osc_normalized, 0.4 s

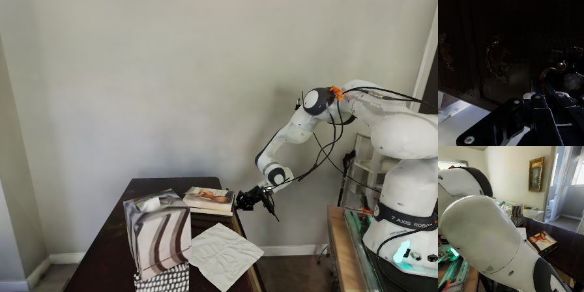R 556 -287 -106, 73 38 -57, 51 26 82, 7. Camera 294 672 513, 34 -90 -27, -93 -36 4

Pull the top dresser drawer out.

[-0.315, -0.171, 0.000, 0.000, 0.000, 0.000, 1.00]
